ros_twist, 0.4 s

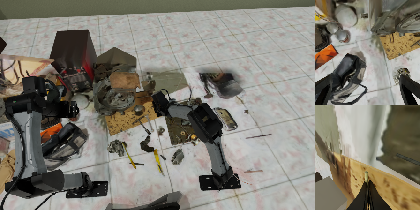R 463 -35 23, 62 24 -74, -70 -25 -67, 3. L 275 369 299, 46 -1 -89, -3 -100 0, 98. Camera -151 -30 929, 57 -1 -82, -5 -100 -2

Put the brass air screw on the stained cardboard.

right_twist: {linear: {x: 0.001, y: 0.001, z: 0.001}, angular: {x: 0.00, y: -0.01, z: 0.00}}
right_gripper: {position: 0.019}
left_twist: {linear: {x: 0.000, y: 0.000, z: 0.000}, angular: {x: 0.00, y: 0.00, z: 0.00}}
left_gripper: {position: 0.098}
